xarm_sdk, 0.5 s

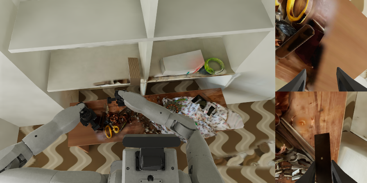R 562 148 92, 21 2 -98, 97 14 21, 23. L 398 356 131, -3 -2 -100, -68 73 1, 45. Camera 37 50 1335, 44 -1 -90, 0 -100 1
right.set_servo_cartesian([561.9, 147.9, 91.7, 168.1, 0.6, 97.9])
right.set_gripper_position(222)
left.set_servo_cartesian([398.4, 355.8, 130.7, 179.6, -1.9, -137.1])
left.set_gripper_position(426)

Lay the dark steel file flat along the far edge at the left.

right.set_servo_cartesian([587.4, 175.0, 47.4, 167.6, 0.1, 93.5])
right.set_gripper_position(77)
left.set_servo_cartesian([398.4, 356.0, 130.7, 179.5, -1.8, -137.1])
left.set_gripper_position(438)
